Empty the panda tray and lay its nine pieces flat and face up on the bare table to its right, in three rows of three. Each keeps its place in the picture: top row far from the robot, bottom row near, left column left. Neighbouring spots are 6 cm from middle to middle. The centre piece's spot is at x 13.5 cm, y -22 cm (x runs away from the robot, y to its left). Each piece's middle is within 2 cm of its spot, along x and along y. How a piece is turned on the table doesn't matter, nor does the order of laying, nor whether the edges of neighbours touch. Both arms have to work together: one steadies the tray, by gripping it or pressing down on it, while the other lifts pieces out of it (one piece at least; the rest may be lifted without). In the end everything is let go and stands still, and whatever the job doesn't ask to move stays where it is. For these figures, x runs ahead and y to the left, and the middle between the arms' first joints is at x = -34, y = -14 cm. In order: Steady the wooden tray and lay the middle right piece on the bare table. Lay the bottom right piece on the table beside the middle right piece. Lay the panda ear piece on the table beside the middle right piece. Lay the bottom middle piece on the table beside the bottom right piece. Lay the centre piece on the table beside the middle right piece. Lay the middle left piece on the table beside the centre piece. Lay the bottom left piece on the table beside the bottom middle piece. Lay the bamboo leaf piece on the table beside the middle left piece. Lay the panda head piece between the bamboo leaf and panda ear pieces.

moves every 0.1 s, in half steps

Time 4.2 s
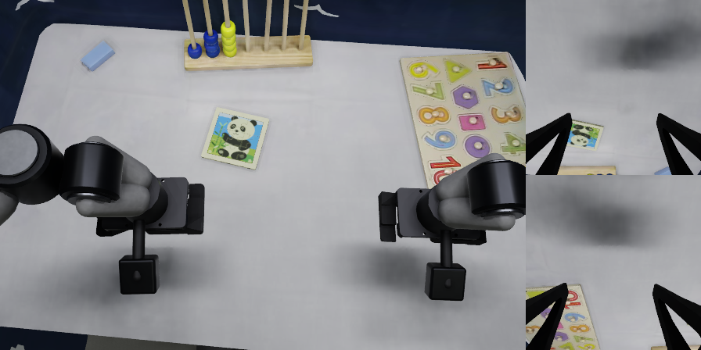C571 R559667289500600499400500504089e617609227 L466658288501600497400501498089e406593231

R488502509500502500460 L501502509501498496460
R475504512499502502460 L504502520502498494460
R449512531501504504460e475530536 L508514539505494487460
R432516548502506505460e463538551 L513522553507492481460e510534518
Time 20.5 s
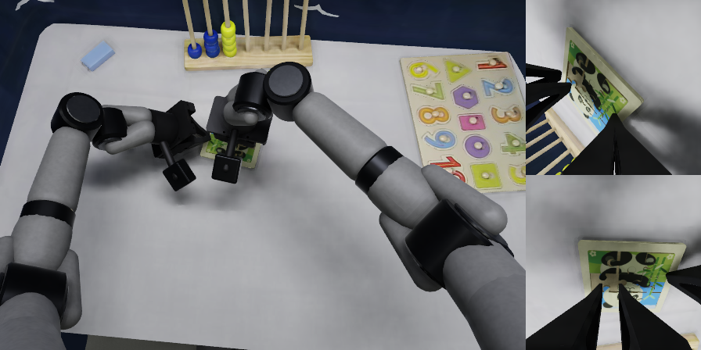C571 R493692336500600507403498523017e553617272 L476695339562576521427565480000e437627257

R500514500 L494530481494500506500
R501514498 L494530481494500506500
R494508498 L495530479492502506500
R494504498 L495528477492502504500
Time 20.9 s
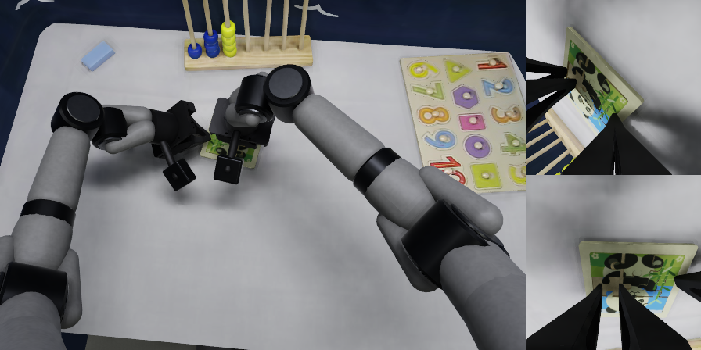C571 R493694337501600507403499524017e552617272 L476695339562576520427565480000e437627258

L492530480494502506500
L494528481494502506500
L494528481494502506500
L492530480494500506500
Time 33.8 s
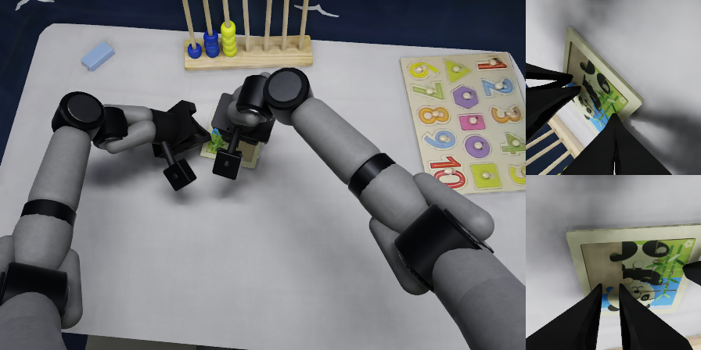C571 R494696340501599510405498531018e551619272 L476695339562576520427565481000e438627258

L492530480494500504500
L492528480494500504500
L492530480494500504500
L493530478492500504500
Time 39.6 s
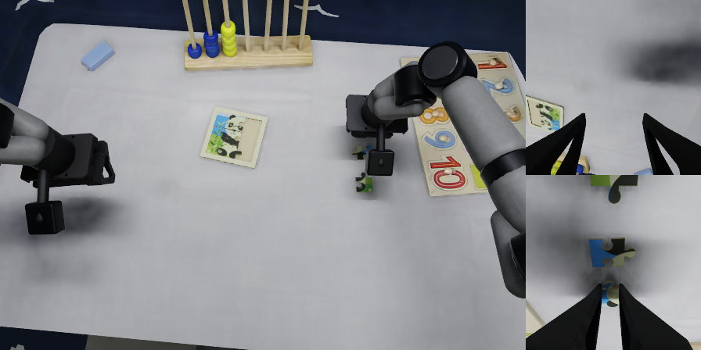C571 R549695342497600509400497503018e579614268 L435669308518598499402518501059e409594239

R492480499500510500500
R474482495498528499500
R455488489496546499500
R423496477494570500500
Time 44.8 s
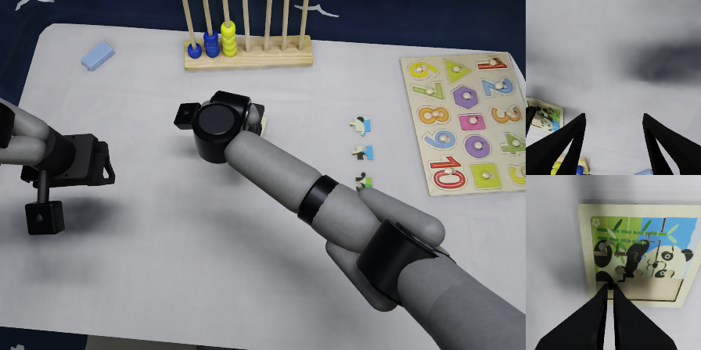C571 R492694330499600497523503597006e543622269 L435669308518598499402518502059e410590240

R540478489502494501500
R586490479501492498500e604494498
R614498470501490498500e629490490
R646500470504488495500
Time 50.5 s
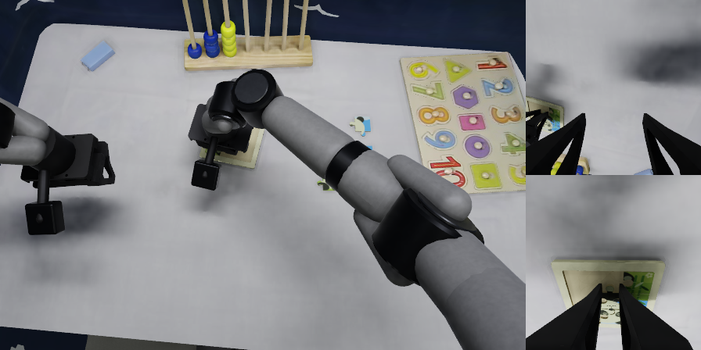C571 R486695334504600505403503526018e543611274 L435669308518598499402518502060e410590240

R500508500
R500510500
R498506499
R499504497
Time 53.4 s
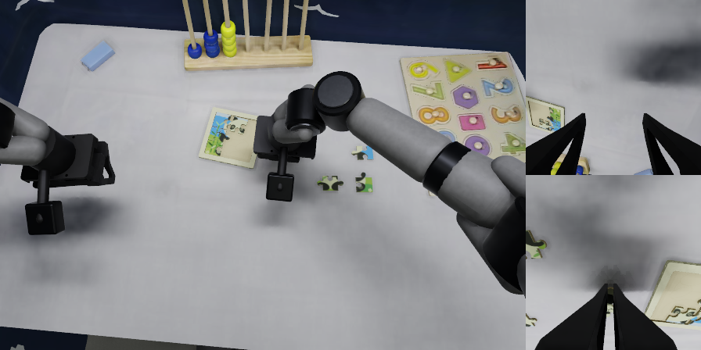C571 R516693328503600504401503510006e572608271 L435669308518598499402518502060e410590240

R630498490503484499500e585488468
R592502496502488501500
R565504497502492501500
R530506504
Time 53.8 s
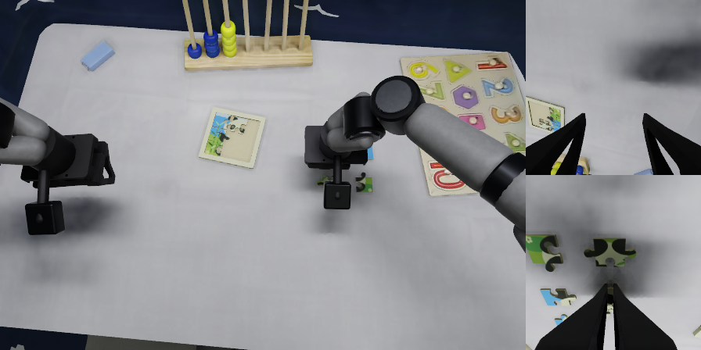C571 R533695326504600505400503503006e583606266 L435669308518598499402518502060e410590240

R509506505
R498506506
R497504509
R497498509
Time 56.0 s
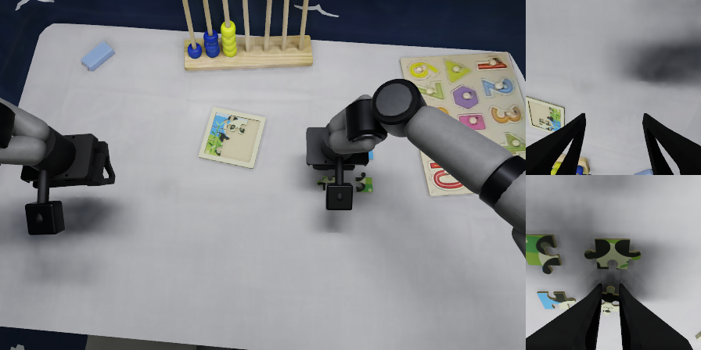C571 R533696327503600506400502502018e583607266 L435669308518598499402518502060e410590240

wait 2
R502496501
R502490501
R496484501500504500500
R491476501498510499500
R476476509497530501500
R462480512497546501500
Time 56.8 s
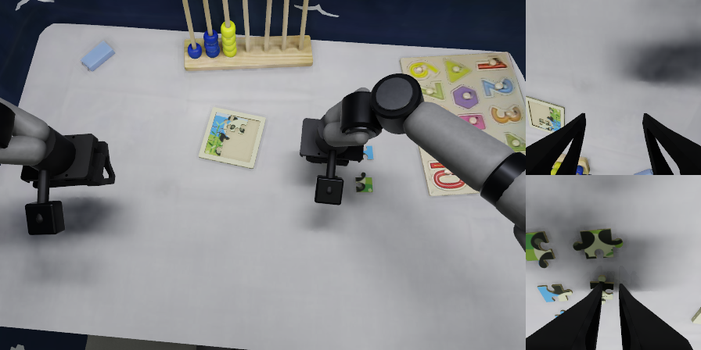C571 R531692328502600505401501516018e582607266 L435669308518598499402518502060e410590240

R435490516495570502500
R410496515492586506500
R383500514490600511500
R375500518490610511500
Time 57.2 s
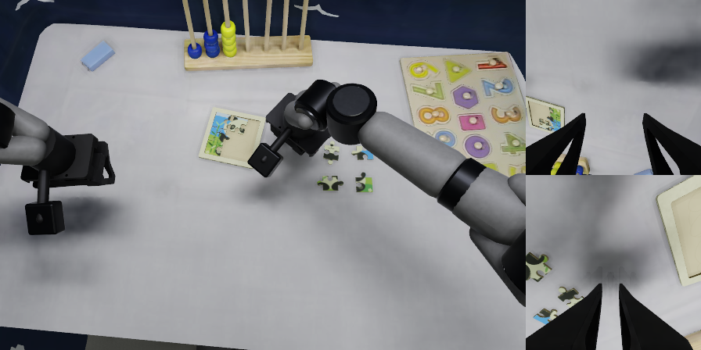C571 R515691334501600501432500574018e573613268 L435669308518598499402518502060e410590240

R373500519488612511500
R373500517488608511500
R389502514490592509500
R399500509493578508500
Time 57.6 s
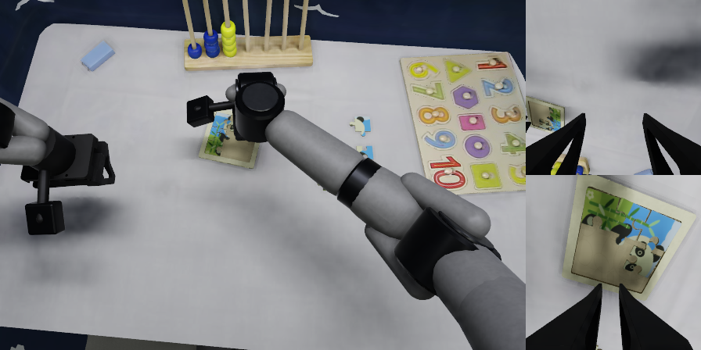C571 R495692338493600497499503600018e549618271 L435669308518598499402518502060e410590240

R426502506496554505500
R444502502496536505500
R468506500497518503500
R489512496497508501500
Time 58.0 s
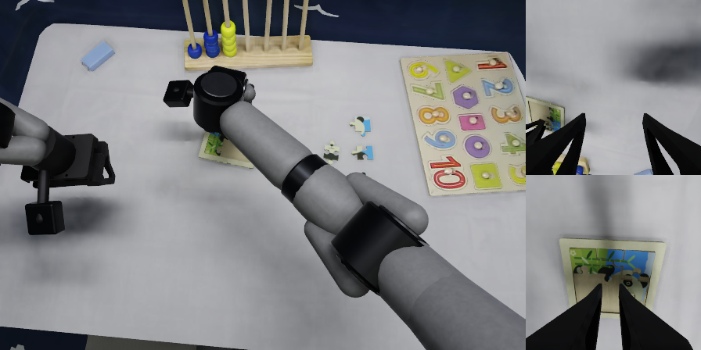C571 R486692339490599497521505598018e533615271 L435669308518598499402518502060e410590240

R496512494
R501514498
R500510500
R498504499
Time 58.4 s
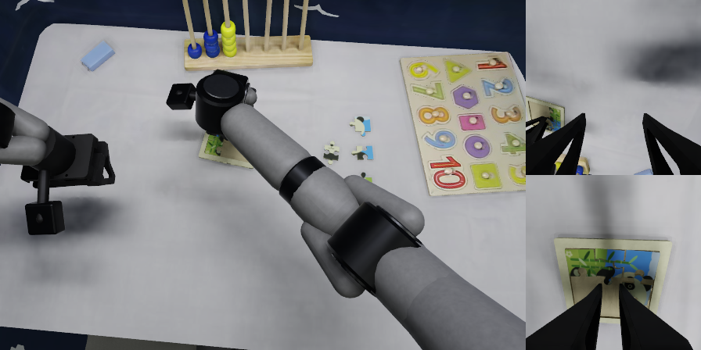C571 R486694339490599496522506597018e532615271 L435669308518598499402518502060e410590240

R494498498
hold
hold
R498504493500504500500
R497506490500508500500
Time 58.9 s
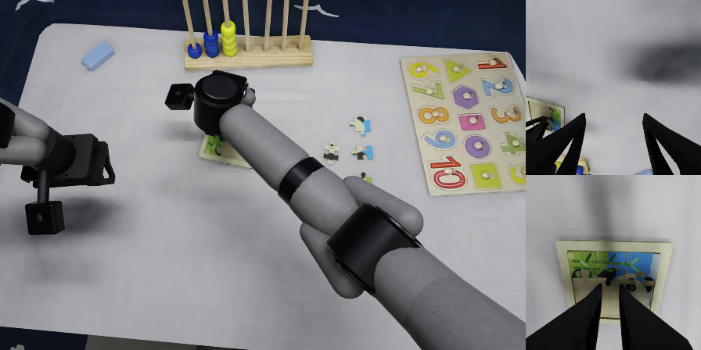C571 R486694339490599497524506597018e532616271 L435669308518598499402518502060e410590240

R496506492500506500500
R498508495
R499508497
R496506499
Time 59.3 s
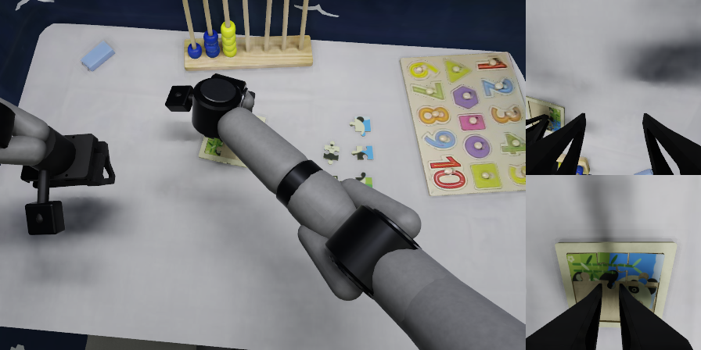C571 R486696338490599497526506597018e532616271 L435669308518598499402518502060e410590240

R497508497
R498506499
R499506497
R501506498
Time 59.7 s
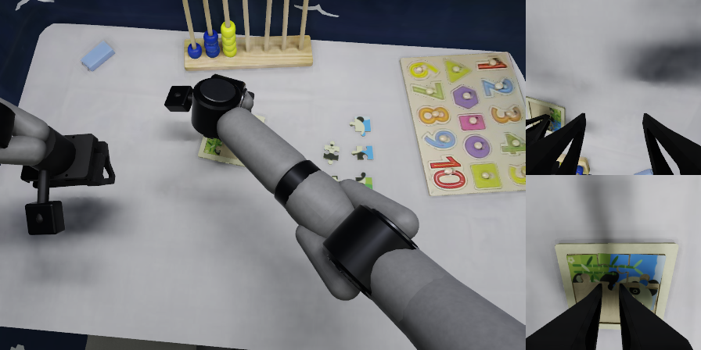C571 R485696338490599497525505597018e531616271 L435669308518598499402518502060e410590240

R501506496
R501506496
R501506496
R499504497
R499504497
R501504496
R501506496
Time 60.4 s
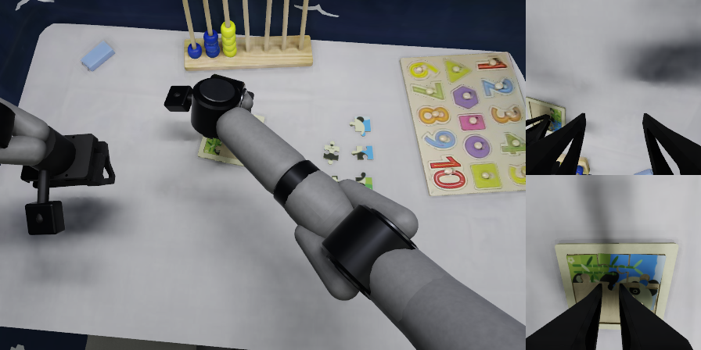C571 R485696338490599497525505597018e531616271 L435669308518598499402518502060e410590240

R501504496
R501504496
R501502498
R501502498
R501494498
R500486500
R501472503
R507462505
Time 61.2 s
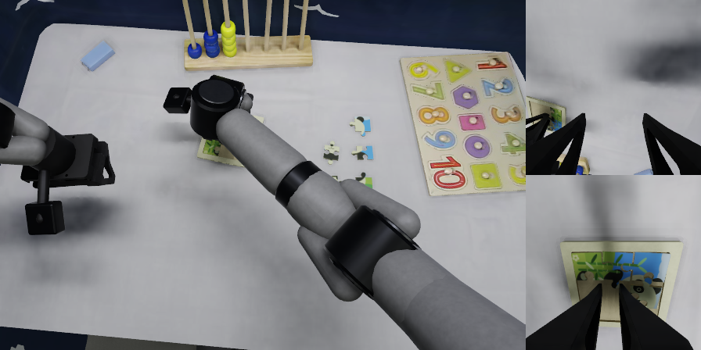C571 R485695337490599496525507597018e532616271 L435669308518598499402518502060e410590240

R505456510
R503456510
R500476506
R502492507
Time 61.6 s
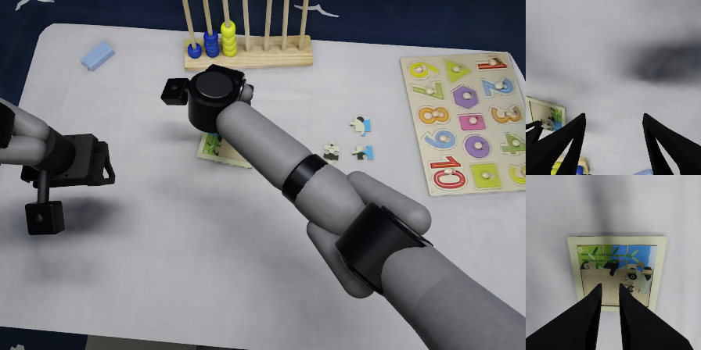C571 R485689338490599497525506597018e534616271 L435669308518598499402518502060e410590240

R498504506
R498512506
R496514505
R494510504
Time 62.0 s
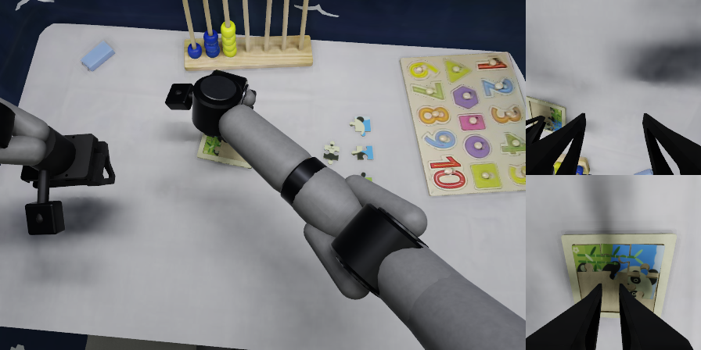C571 R486694337490599495526507596018e533616271 L435669308518598499402518502060e410590240

R495506509
R495504509
R495498507
R494492506
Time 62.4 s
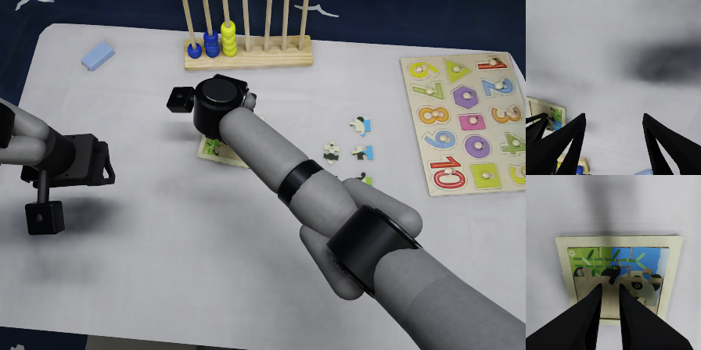C571 R486696337490599495526507596018e532616271 L435669308518598499402518502060e410590240

R495490509
R495490509
R495490509
R497492508
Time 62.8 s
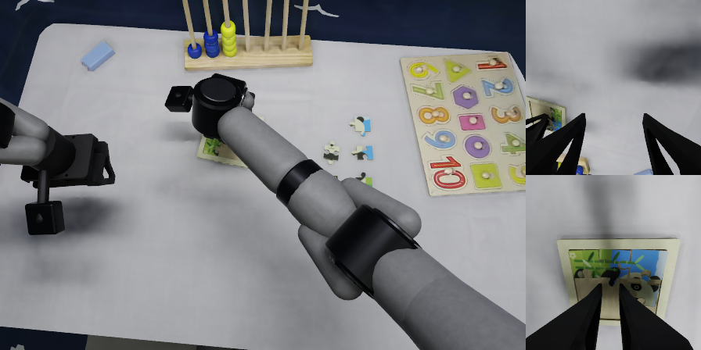C571 R486695337490599496526507596018e532616271 L435669308518598499402518502060e410590240

R501494504
R501496504
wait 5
R498498499
R498498499499502497500
R499502497
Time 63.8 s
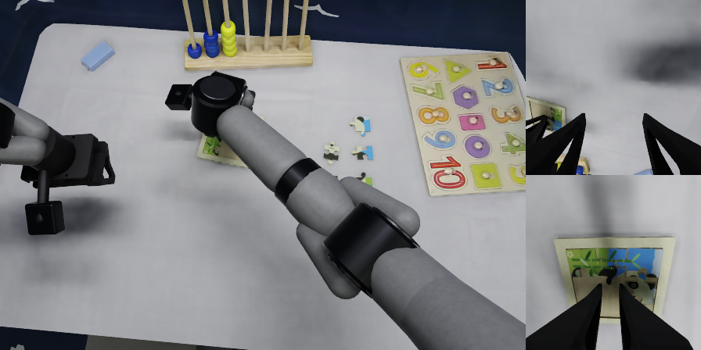C571 R486695338491599496526506596018e531615271 L435669308518598499402518502060e410590240

R494502498
R496506499
R501510498
R501510498
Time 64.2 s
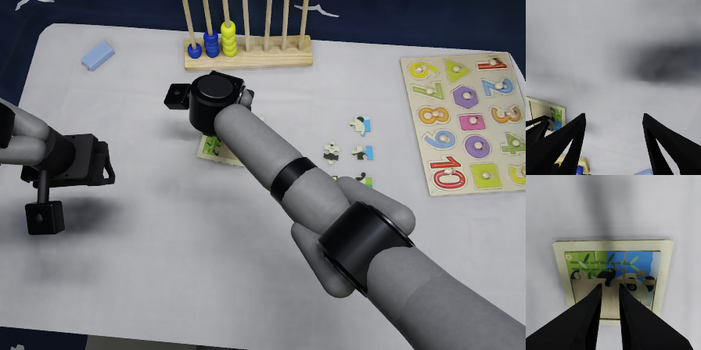C571 R485695339491600497526506596018e529614271 L435669308518598499402518502060e410590240

R499510497
R498508495e501506498
R498506495e505508498
R500506494
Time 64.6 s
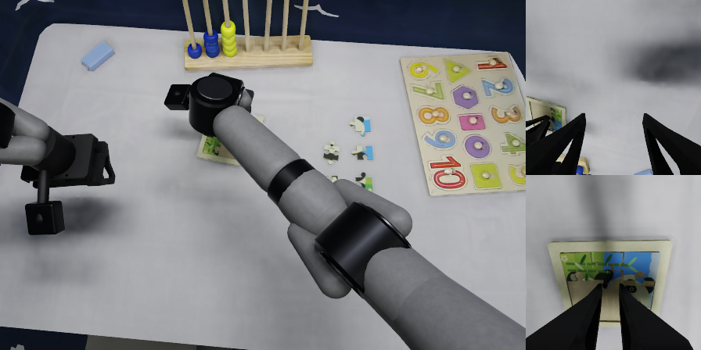C571 R485696339492600498526504596018e529614271 L435669308518598499402518502060e410590240

R503506492
R501506492
R501506492
R500504494
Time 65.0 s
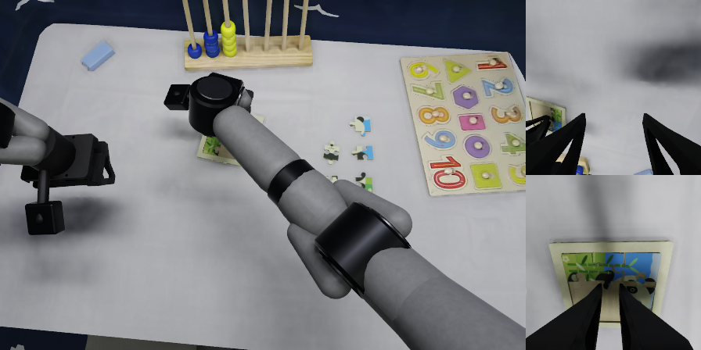C571 R485696339491600497526505596018e529615271 L435669308518598499402518502060e410590240

R500504494
R499504496
R501504496
hold
R501500498499500502488
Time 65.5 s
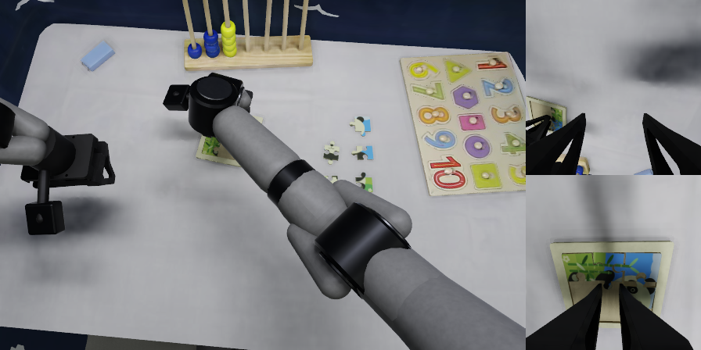C571 R485696339490599497526506596014e529615271 L435669308518598499402518502060e410590240

R502498501500500500488
R504500501500502500495
R502496505
R504492506
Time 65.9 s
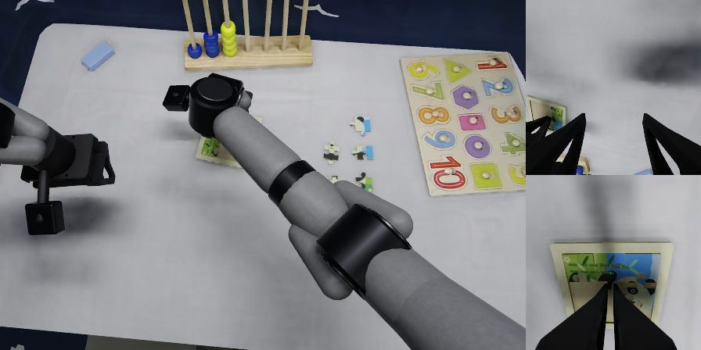C571 R485696338490599497526506596006e529616271 L435669308518598499402518502060e410590240

R504486508
R504480506503500499506
R507474505
R531474502503494499500
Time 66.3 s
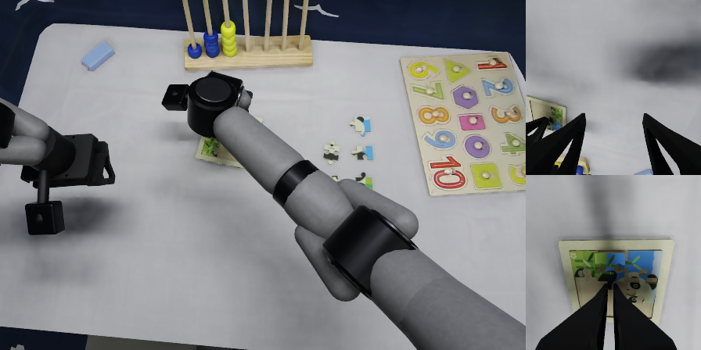C571 R485693337490599496525507597006e534617270 L435669308518598499402518502060e410590240

R558480499504490499500
R606494493505486498500
R638504487506482496500
R652510483506480494500
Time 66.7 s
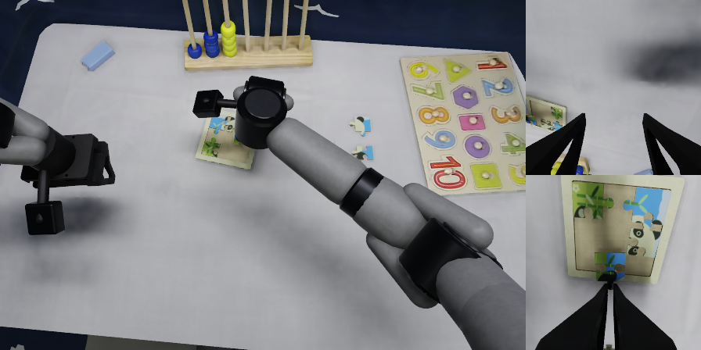C571 R502690335489599499514503599006e556623268 L435669308518598499402518502060e410590240

R648512482506478494500
R612512482503482497500
R586514483501488496500
R542514494503492499500
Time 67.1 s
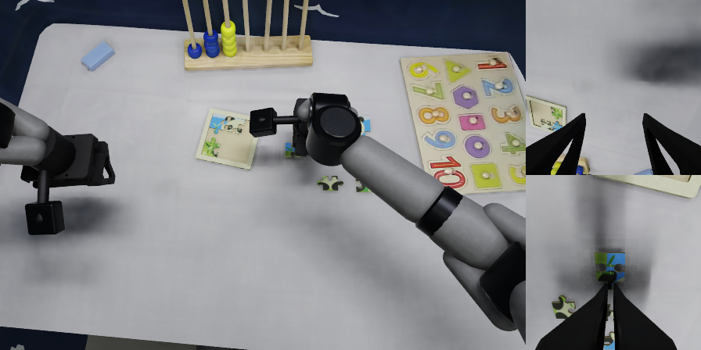C571 R523694331493600499503502600006e576624263 L435669308518598499402518502060e410590240

R514510503
R500508506e501494503
R499506508e501492504
R501500509
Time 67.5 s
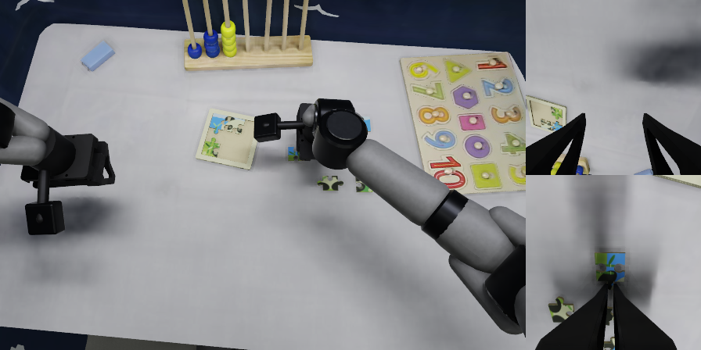C571 R524696330492600498502502600006e577624262 L435669308518598499402518502060e410590240

R499494508
R497494508
R495494507
R495494507
R497494508
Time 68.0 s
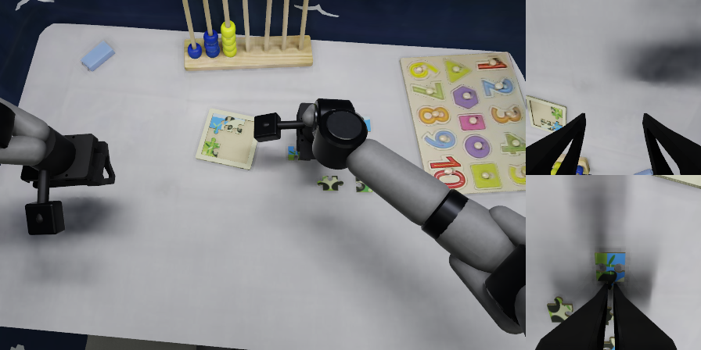C571 R524696331492600499502501600006e577624262 L435669308518598499402518502060e410590240

R498494506
R499498504
hold
hold
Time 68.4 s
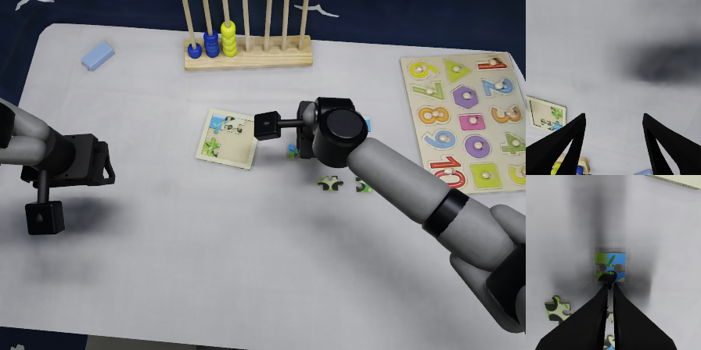C571 R524696332492600500502500600006e577624263 L435669308518598499402518502060e410590240

R498498499500500500514
R498498499500500500513
R498498499500500500509
R500500500
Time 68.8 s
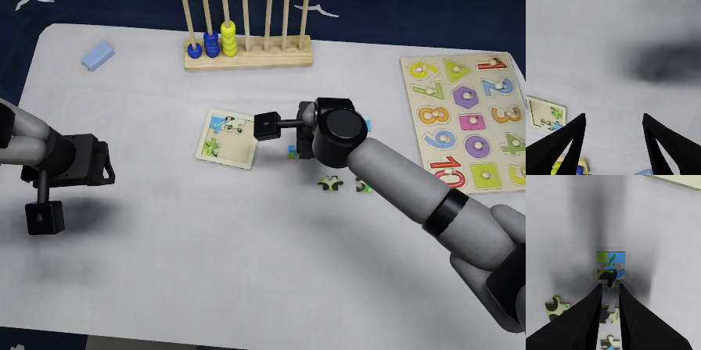C571 R524696331492600500501500600017e577623263 L435669308518598499402518502060e410590240

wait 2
R498496499
R500492500
R495486502500494500500
R490480503503490499500
R466480505506468494500
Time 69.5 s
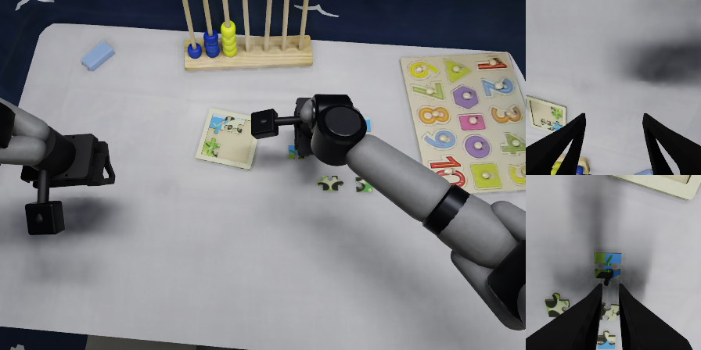C571 R522693332493600501495498600017e576622264 L435669308518598499402518502060e410590240

R447482507508450488500
R416488515512426483500
R401490523517410481500
R384492523520400479500
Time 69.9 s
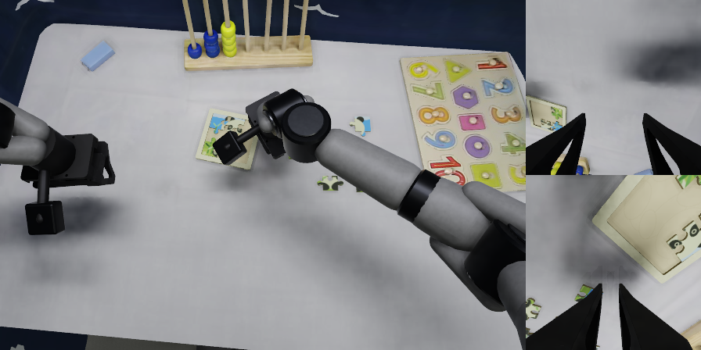C571 R505692335502600508443494582017e567617269 L435669308518598499402518502060e410590240

R378492527521396478500
R387494526520406479500
R395494523519416483500
R423496515513440488500
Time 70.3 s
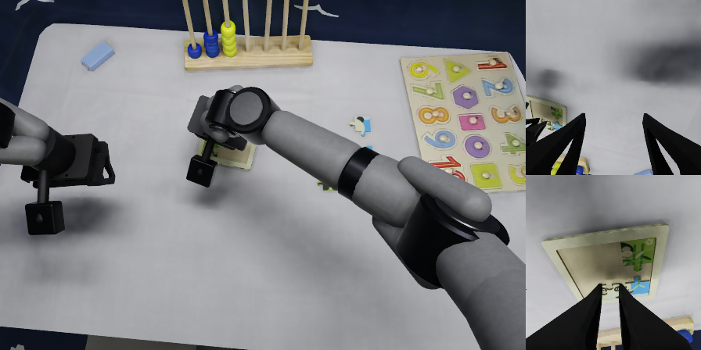C571 R484692339505597523405498532017e548611273 L435669308518598499402518502060e410590240

R446498509509460493500
R470502507505478498500
R492508506503492499500
R502510505
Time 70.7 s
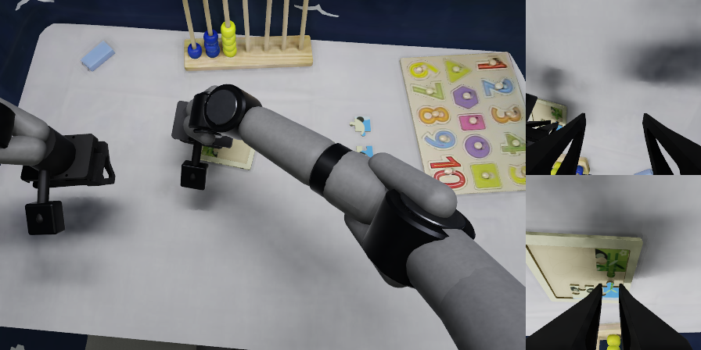C571 R479693340504596527402499518017e540609274 L435669308518598499402518502060e410590240

R505512504
R502508501
hold
hold
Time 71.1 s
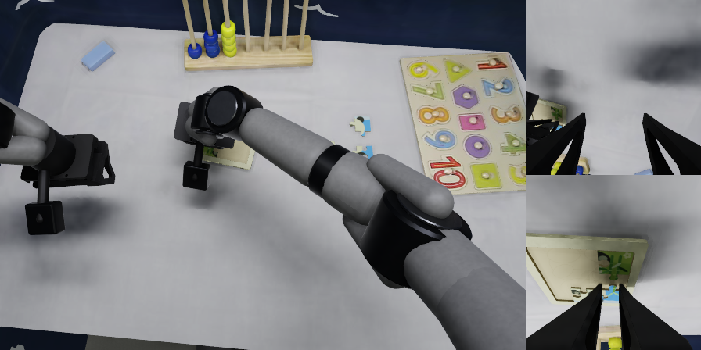C571 R479694340504596527402500518017e540609273 L435669308518598499402518502060e410590240

hold
hold
R497502497500502500500
R494506492500504500500
R496508492
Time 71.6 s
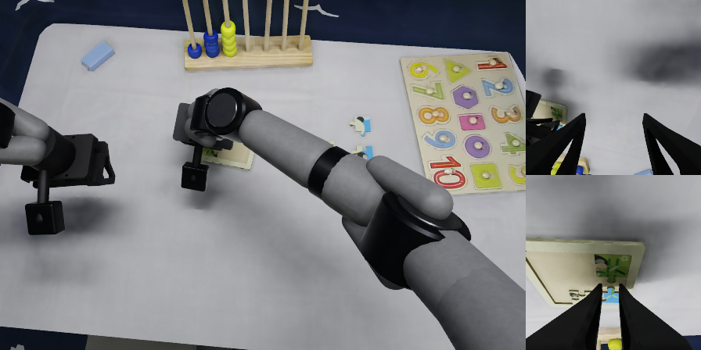C571 R478694340504596527402498519017e540610273 L435669308518598499402518502060e410590240

R499508496
R503510497
R501508498
R502508501
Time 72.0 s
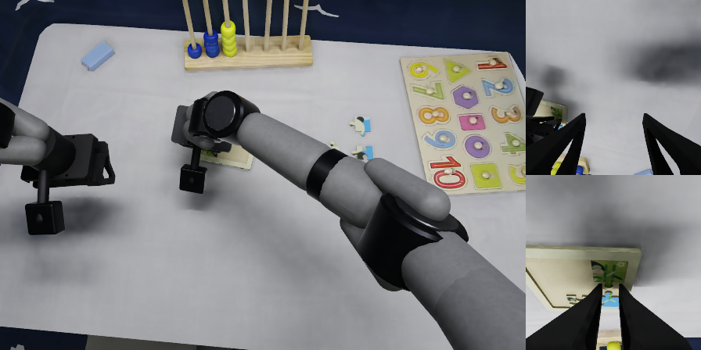C571 R478695339504596527402499519017e539610273 L435669308518598499402518502060e410590240

R504504501
hold
hold
hold
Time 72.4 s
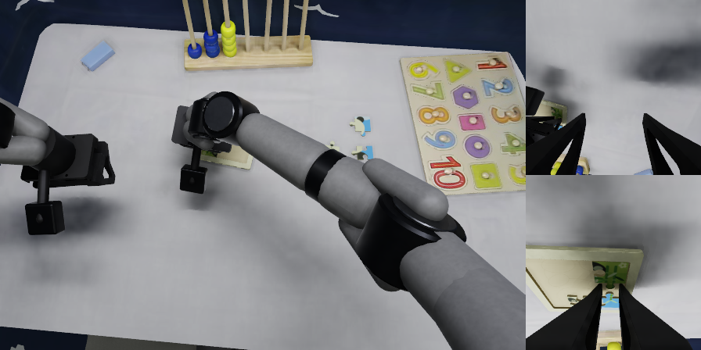C571 R478695339504596527402499519017e539610273 L435669308518598499402518502060e410590240

R502502501500502500488
R500502500500502500488
hold
hold
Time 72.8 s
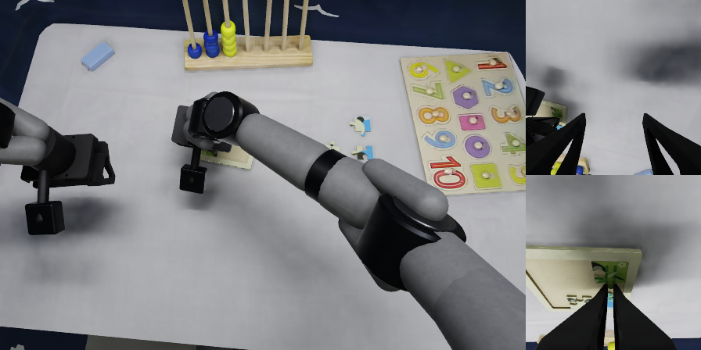C571 R478695340504596527402499520006e539610273 L435669308518598499402518502060e410590240

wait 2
R503502499500500500506
hold
R501496503
R504490506
R505480504
R506472502
R534472493501496498500
R557478482501492498500
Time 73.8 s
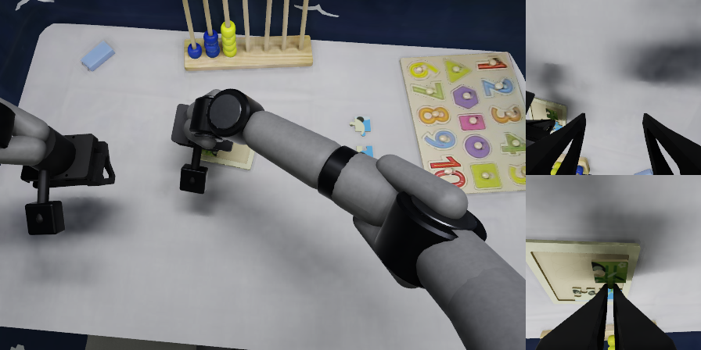C571 R479691337501596526401497517006e547609273 L435669308518598499402518502060e410590240

R609492468501490496500
R644498459501488496500
R661506452499488496500
R656504455501488498500e639470460
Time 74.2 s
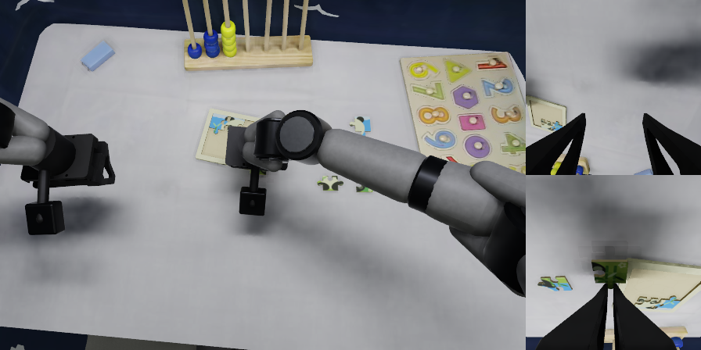C571 R504692328501596527400499508006e571606270 L435669308518598499402518502060e410590240

R619504461500488500500e604478462
R591508470501490498500
R547514480501494498500
R517512489
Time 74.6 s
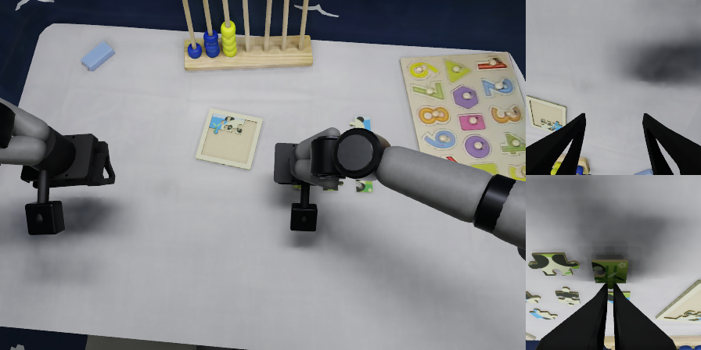C571 R520694323501596527400500504006e585603265 L435669308518598499402518502060e410590240

R498506499
R498508499
R496504499
R496500499
